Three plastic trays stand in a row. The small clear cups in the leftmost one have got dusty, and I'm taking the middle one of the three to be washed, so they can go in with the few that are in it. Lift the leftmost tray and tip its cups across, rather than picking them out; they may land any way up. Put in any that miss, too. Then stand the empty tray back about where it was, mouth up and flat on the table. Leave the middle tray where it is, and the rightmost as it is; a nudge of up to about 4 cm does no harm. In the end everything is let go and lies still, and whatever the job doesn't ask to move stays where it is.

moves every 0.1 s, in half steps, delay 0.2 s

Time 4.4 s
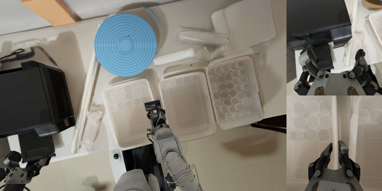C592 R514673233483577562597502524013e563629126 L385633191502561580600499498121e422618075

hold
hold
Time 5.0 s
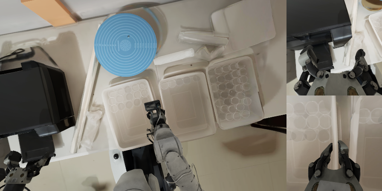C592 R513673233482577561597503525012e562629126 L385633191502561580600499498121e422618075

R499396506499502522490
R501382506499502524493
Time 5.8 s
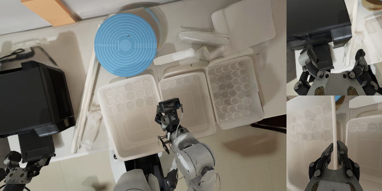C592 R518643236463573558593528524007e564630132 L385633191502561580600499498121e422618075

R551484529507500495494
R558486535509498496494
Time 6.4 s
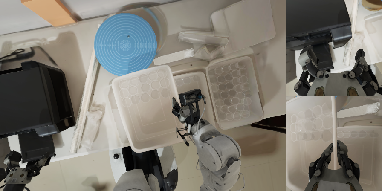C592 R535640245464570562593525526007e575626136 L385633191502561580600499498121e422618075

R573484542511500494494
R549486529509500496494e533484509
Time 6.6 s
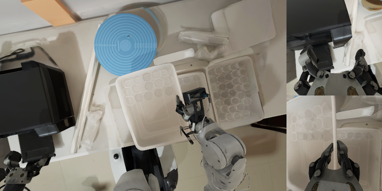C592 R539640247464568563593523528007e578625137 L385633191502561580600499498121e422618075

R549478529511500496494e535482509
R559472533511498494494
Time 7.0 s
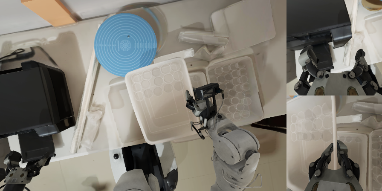C592 R549638253465565567593519531007e584623138 L385633191502561580600499498121e422618075

R545470528509500496494
R554460534513498495494
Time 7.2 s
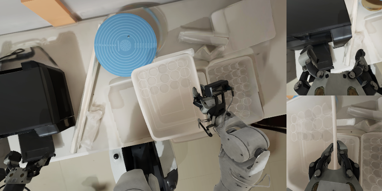C592 R555636256466564569593516531007e586622139 L385633191502561580600499498121e422618075

R567454539515500495494
R545466528511500496494
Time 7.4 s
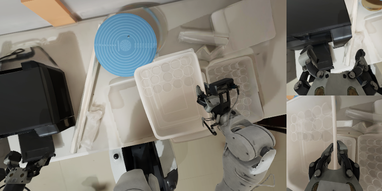C592 R559634258465562570593515533007e587621140 L385633191502561580600499498121e422618075

R547476528513500495494
R558480537520498494494
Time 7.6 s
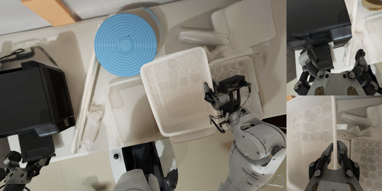C592 R564632260466560572593513534007e588620141 L385633191502561580600499498121e422618075

R571482540520500492494
R565472540522500490494
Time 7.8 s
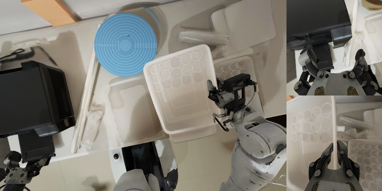C592 R569630263466557575593510535007e589619142 L385633191502561580600499498121e422618075

R559460541526500491494
R539464529520500494494
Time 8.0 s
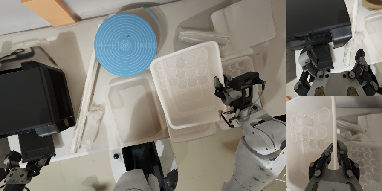C592 R575630267467553578593505536007e590618143 L385633191502561580600499498121e422618075

R532454525520498494494
R528436530528496492494
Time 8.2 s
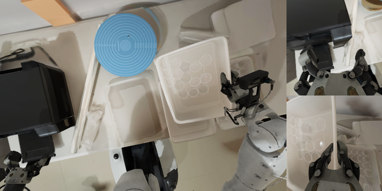C592 R580628270468547582593500537007e591618143 L385633191502561580600499498121e422618075

R526426530533500491494
R518430522531500490494
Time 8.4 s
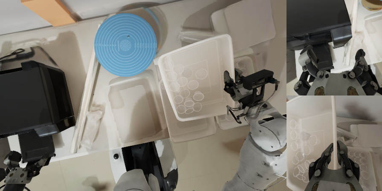C592 R582624272467542585592496538007e591618144 L385633191502561580600499498121e422618075

R508452512520498494494
R501474506509500498494
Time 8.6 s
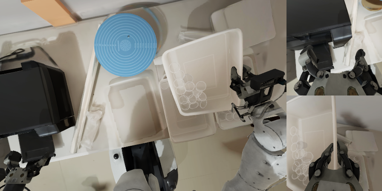C592 R585619275469534589592488537007e591618144 L385633191502561580600499498121e422618075

R499484504
R499484504
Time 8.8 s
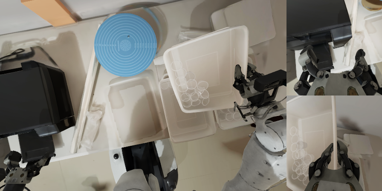C592 R585616276469531590592485537007e591617144 L385633191502561580600499498121e422618075

R500484502
R500486502
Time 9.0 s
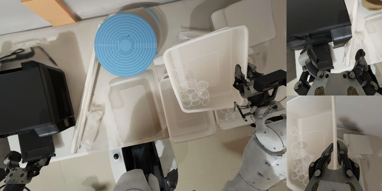C592 R585616276469531590592484537007e591617144 L385633191502561580600499498121e422618075

R500488502
R502492502
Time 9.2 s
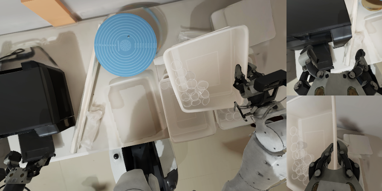C592 R585615276469530590592484537007e591617144 L385633191502561580600499498121e422618075

R502494502
R502498500
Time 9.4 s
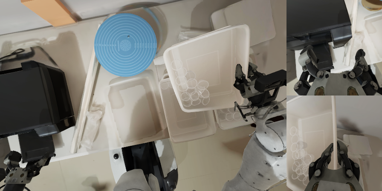C592 R585615276469529590592484536007e591618144 L385633191502561580600499498121e422618075

hold
hold
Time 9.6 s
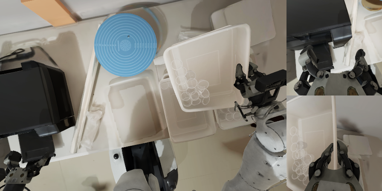C592 R585614276469529591592484536007e591618145 L385633191502561580600499498121e422618075

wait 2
R500474492515498495494
R498450481531496490494
R494448468535496491494
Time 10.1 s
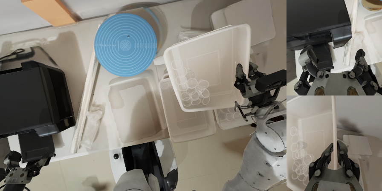C592 R585613276469527591592482536007e591618144 L385633191502561580600499498121e422618075

R494460460535496491494
R493468454537498491494
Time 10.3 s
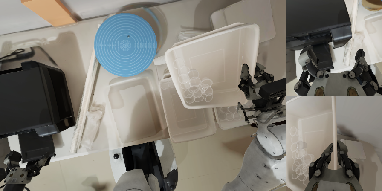C592 R585606274469517593590474535007e590618141 L385633191502561580600499498121e422618075

R495476448535500491494
R492488443532500492494
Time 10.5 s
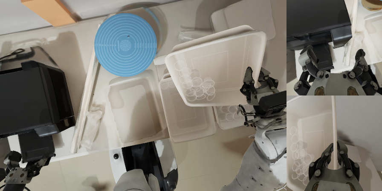C592 R585601270468505595588465532007e588620136 L385633191502561580600499498121e422618075

R490492441534500493494
R489502445529502496494
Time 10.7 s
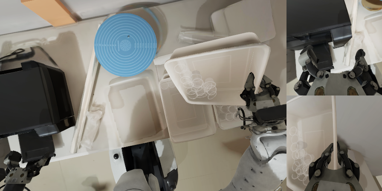C592 R584598265467494594587458527007e585621131 L385633191502561580600499498121e422618075

R490504449523502497494
R491502455521500496494
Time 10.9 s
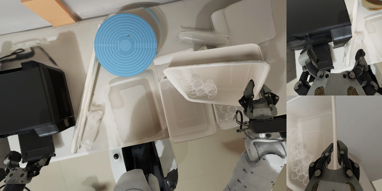C592 R583597259467483593585452522007e582622126 L385633191502561580600499498121e422618075

R491500457519500496494
R492502460517502497494
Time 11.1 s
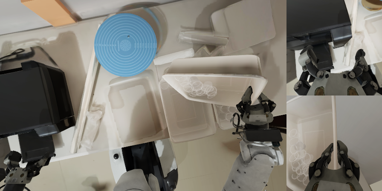C592 R582596255466475591584449517007e580622122 L385633191502561580600499498121e422618075

R492500460515502497494
R490500459517500497494
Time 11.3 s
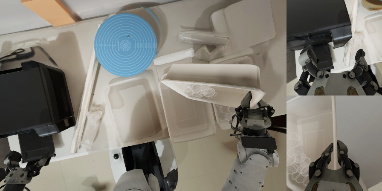C592 R581595250466469589583446513007e579622119 L385633191502561580600499498121e422618075

R491500457517500497494
R490506459517502497494
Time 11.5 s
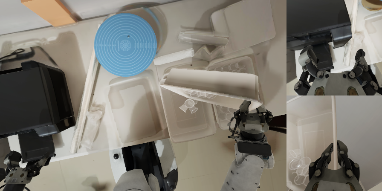C592 R580595246465464586582444509007e577622116 L385633191502561580600499498121e422618075

R490506459517502497494
R490506461517500497494
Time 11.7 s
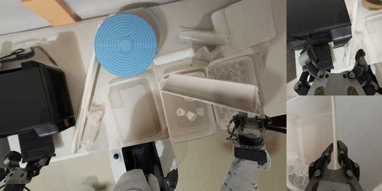C592 R579594242464458584581441505007e576621114 L385633191502561580600499498121e422618075

R489506463517500497494
R489506463517502497494
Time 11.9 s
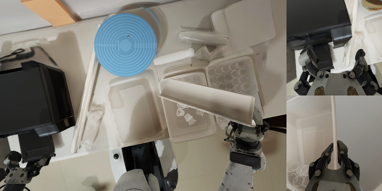C592 R578593238463453580580440501007e574621112 L385633191502561580600499498121e422618075

R490504461517502497494
R489502465517502497494
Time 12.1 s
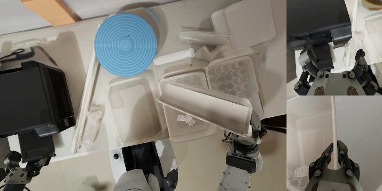C592 R577593235462449578579439498007e573621111 L385633191502561580600499498121e422618075

R490500469515502497494
R491502476513500499494
